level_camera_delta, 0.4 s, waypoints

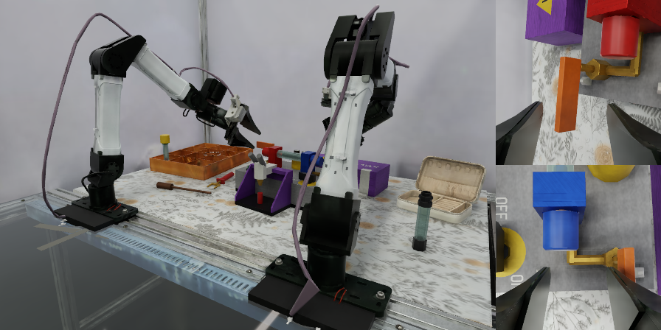R 229 215 902, -60 58 55, 67 -3 75, 46. L 20 196 1075, 91 40 -11, -39 73 -56, 53. Camera 350, 0 26 97, 100 1 0

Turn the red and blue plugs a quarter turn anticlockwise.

R492498494498499502499 L508522471496513502503
